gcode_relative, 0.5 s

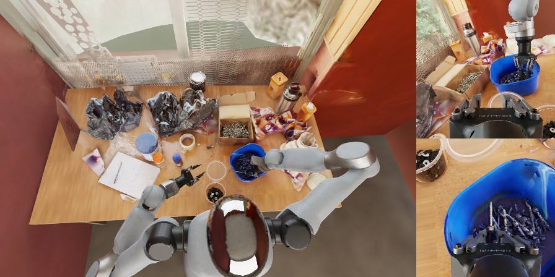R 338 -176 37, 7 33 -94, 98 -22 0, 19. L 320 85 231, 53 -73 -43, -84 -43 -32, 39. Camera -8 54 1301, 42 -1 -91, -5 -100 -2

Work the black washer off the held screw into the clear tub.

T1 G91 G1 X0.1 Y-0.2 Z-0.3 A0.0 B0.0 C0.0 S20.0
T2 G91 G1 X0.0 Y0.0 Z0.0 A0.0 B0.0 C0.0 S38.4
